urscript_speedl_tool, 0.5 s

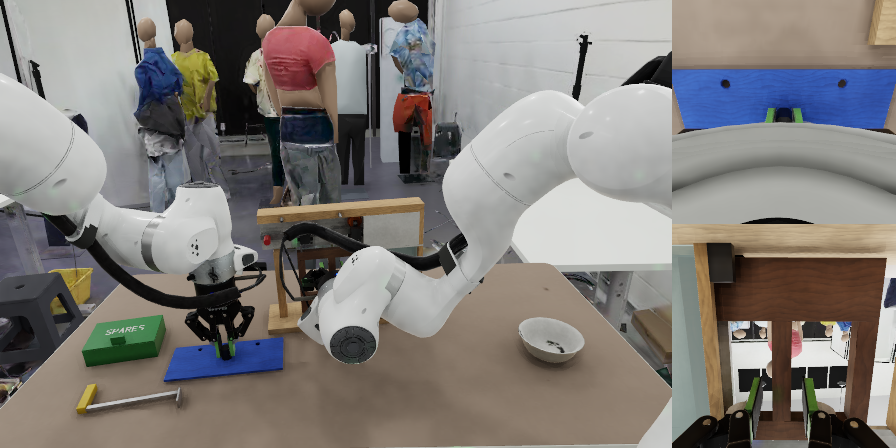R -28 451 869, -10 14 99, -100 -1 -10, 39. L -248 553 732, 0 100 -1, 100 0 10, 21. Camera 581, -2 37 93, 100 4 0

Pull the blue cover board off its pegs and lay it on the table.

speedl(in_tool([0.000, 0.000, 0.000, 0.00, 0.00, 0.00]), a=5) # right
rq_move(255) # right
speedl(in_tool([0.001, 0.000, -0.001, 0.00, 0.00, 0.00]), a=5) # left
rq_move(156) # left
